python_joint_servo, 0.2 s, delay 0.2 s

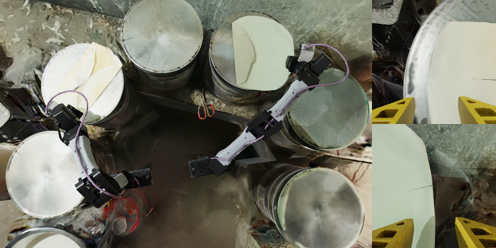R joints -54 146 142 -52 -25 -31, 419 -655 931, 64 -17 -75, -26 -96 -1, 39. L joints 25 88 55 -16 -14 -15, 350 407 930, 47 49 -73, 71 -70 -1, 39. Camera 132 -79 2111, 7 -3 -100, -17 -98 2
right.servo_j([-0.936, 2.554, 2.485, -0.901, -0.430, -0.534])
right.gripper.move(0.039)
left.servo_j([0.433, 1.542, 0.967, -0.275, -0.251, -0.265])
left.gripper.move(0.039)

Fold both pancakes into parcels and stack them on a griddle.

right.servo_j([-0.929, 2.559, 2.390, -0.790, -0.448, -0.535])
right.gripper.move(0.040)
left.servo_j([0.450, 1.599, 0.911, -0.168, -0.236, -0.251])
left.gripper.move(0.040)
